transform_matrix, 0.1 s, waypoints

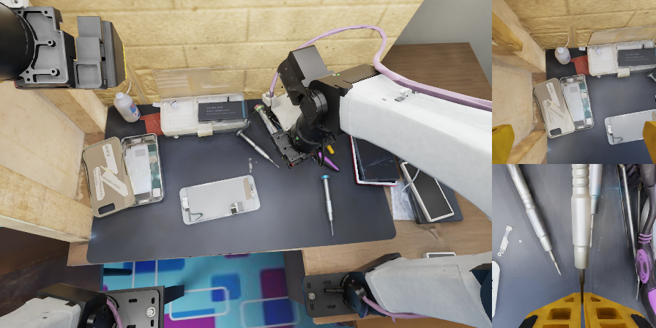R 272 -136 57, 13 7 -99, 43 -90 0, 2. L 279 171 319, 49 0 -87, -2 -100 -1, 94. Camera 52 -4 570, 36 -7 -93, -8 -100 4
right matrix: 0.891 0.434 0.131 0.272 0.428 -0.901 0.067 -0.136 0.148 -0.004 -0.989 0.057; gripper: 0.002
left matrix: 0.870 -0.021 0.493 0.279 -0.024 -1.000 -0.001 0.171 0.493 -0.011 -0.870 0.319; gripper: 0.094

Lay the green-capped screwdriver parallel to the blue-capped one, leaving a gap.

right matrix: 0.957 0.258 0.132 0.211 0.254 -0.966 0.041 -0.139 0.138 -0.006 -0.990 0.055; gripper: 0.000
left matrix: 0.870 -0.021 0.493 0.279 -0.024 -1.000 -0.001 0.171 0.493 -0.010 -0.870 0.319
